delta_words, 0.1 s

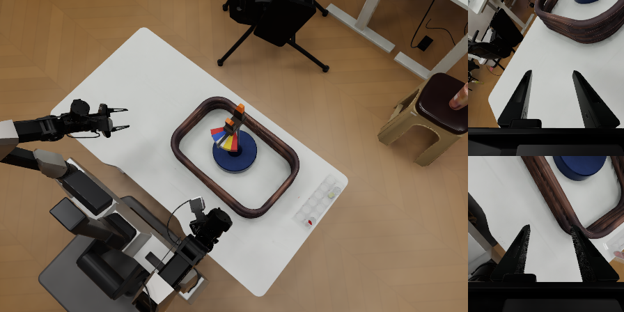R -79 1239 203, 5 79 61, 93 -26 26, 53. L -401 1236 549, 83 46 32, 2 55 -83, 53. Camera 1435, 0 95 31, 100 0 0

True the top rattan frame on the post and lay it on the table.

R right 8 down 4 away 14 tipnear 2 ccw 4 tipleft 2 close 1 L right 27 down 1 near 11 tipaway 2 cw 5 tipleft 1 close 1
